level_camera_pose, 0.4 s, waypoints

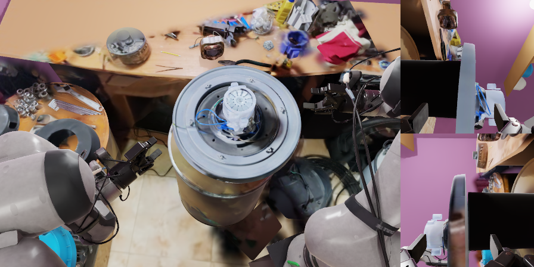R 366 834 530, -99 4 11, 4 100 -2, 89. L -135 845 362, 72 -2 69, -4 -100 2, 89. Camera 998, 0 90 43, 100 0 0
R592709382401504511504600498089 L466711341572498569496400502089

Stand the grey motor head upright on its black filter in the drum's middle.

done
